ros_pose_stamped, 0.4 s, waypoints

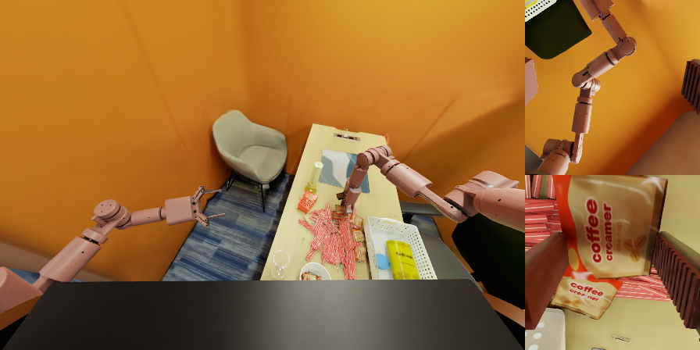R 510 -410 65, -2 -12 -99, 99 -13 0, 51. L 408 140 284, 22 -98 0, 80 18 57, 81. Base. Camera 60 0 795, 69 0 -73, -1 -100 0
right_pose: {position: {x: 0.5103, y: -0.4098, z: 0.0647}, orientation: {x: 0.750, y: 0.658, z: -0.046, w: 0.039}}
right_gripper: {position: 0.0514}
left_pose: {position: {x: 0.4079, y: 0.1404, z: 0.2845}, orientation: {x: 0.586, y: 0.395, z: -0.258, w: 0.659}}
left_gripper: {position: 0.0811}
base: {forward: 0.0000, left: 0.0000, turn_left: 0.000}

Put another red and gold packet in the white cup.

right_pose: {position: {x: 0.4994, y: -0.4035, z: 0.1137}, orientation: {x: 0.751, y: 0.657, z: -0.049, w: 0.038}}
right_gripper: {position: 0.0468}
left_pose: {position: {x: 0.4080, y: 0.1405, z: 0.2846}, orientation: {x: 0.585, y: 0.396, z: -0.257, w: 0.659}}
left_gripper: {position: 0.0814}
base: {forward: 0.0000, left: 0.0000, turn_left: -0.001}
